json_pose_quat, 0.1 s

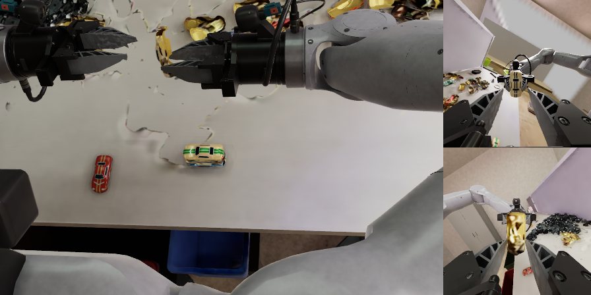R 370 -9 266, 0 100 -1, 88 -1 -47, 30. L 378 52 282, 0 -100 0, -88 0 47, 44. Camera -3 -202 864, 38 18 -91, 7 -98 -16
{"right": {"position": [0.370, -0.009, 0.266], "rotation": [0.604, -0.609, -0.364, -0.364], "gripper": 0.030}, "left": {"position": [0.378, 0.052, 0.282], "rotation": [0.605, 0.606, -0.364, 0.366], "gripper": 0.044}}

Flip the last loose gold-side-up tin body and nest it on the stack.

{"right": {"position": [0.370, -0.007, 0.267], "rotation": [0.604, -0.609, -0.363, -0.363], "gripper": 0.027}, "left": {"position": [0.376, 0.051, 0.282], "rotation": [0.605, 0.605, -0.367, 0.364], "gripper": 0.046}}
